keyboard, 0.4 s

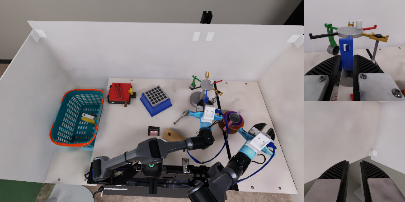R 529 701 260, 74 -1 67, -67 7 74, 20. L 296 775 444, 21 16 97, 98 -2 -21, 20. Camera 1077, -1 86 50, 100 1 0

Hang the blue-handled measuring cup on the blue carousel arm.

L> d1 r1 s1 x20
